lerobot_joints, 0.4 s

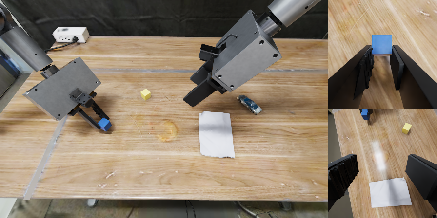R joints 83 60 -41 -83 148 54 -16, 589 -75 174, 1 52 -86, 95 -28 -16, 72. L joints -24 42 -34 -98 -107 90 42, 574 183 48, -25 -45 -86, -88 48 0, 24. Base. Head 0 54. Camera 338 -3 437, 59 0 -81, 1 -100 1
{"right_j1.pos": 82.7, "right_j2.pos": 60.4, "right_j3.pos": -41.3, "right_j4.pos": -83.3, "right_j5.pos": 148.2, "right_j6.pos": 54.0, "right_j7.pos": -15.8, "right_grip.pos": 99, "left_j1.pos": -24.1, "left_j2.pos": 41.7, "left_j3.pos": -33.6, "left_j4.pos": -97.6, "left_j5.pos": -107.2, "left_j6.pos": 90.3, "left_j7.pos": 42.4, "left_grip.pos": 34, "forward.pos": 0.0, "left.pos": 0.0, "turn_left.pos": 0.0, "pan.pos": 0.0, "tilt.pos": 54.5}

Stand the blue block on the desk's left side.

{"right_j1.pos": 82.7, "right_j2.pos": 60.4, "right_j3.pos": -41.3, "right_j4.pos": -83.3, "right_j5.pos": 148.2, "right_j6.pos": 54.0, "right_j7.pos": -15.8, "right_grip.pos": 99, "left_j1.pos": -23.7, "left_j2.pos": 40.7, "left_j3.pos": -33.5, "left_j4.pos": -97.7, "left_j5.pos": -108.0, "left_j6.pos": 90.3, "left_j7.pos": 43.4, "left_grip.pos": 29, "forward.pos": 0.0, "left.pos": 0.0, "turn_left.pos": 0.0, "pan.pos": 0.0, "tilt.pos": 54.3}
